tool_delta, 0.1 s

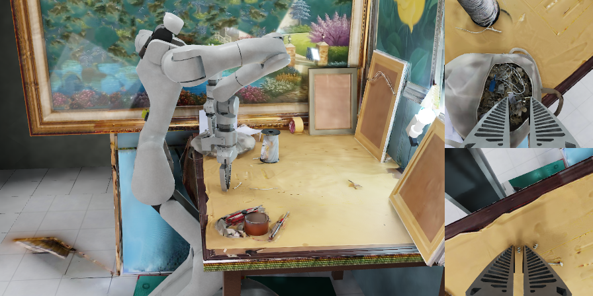R 13 804 1755, 0 100 0, 35 0 94, 16. L -28 721 2157, 3 100 4, -64 5 -77, 39. Base. Camera 823, 0 34 94, 100 0 0

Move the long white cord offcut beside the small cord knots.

R499498495501500500509 L500500500500500500501 B500500500
